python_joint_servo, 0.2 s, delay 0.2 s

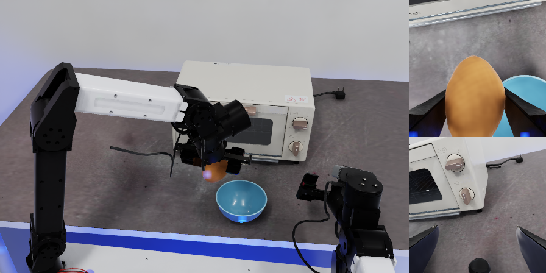R joints 2 -1 0 -11 -9 14, 236 -272 108, 96 17 -22, 11 -96 -26, 88. L joints -60 103 82 -49 -21 -45, 252 -21 107, 47 -10 -88, -21 -98 0, 58. Camera -485 -78 734, 80 9 -59, 11 -99 0
right.servo_j([0.030, -0.019, 0.001, -0.199, -0.150, 0.240])
right.gripper.move(0.088)
left.servo_j([-1.051, 1.798, 1.424, -0.852, -0.361, -0.785])
left.gripper.move(0.058)

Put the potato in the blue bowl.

left.servo_j([-1.094, 1.841, 1.487, -0.895, -0.390, -0.842])
left.gripper.move(0.018)
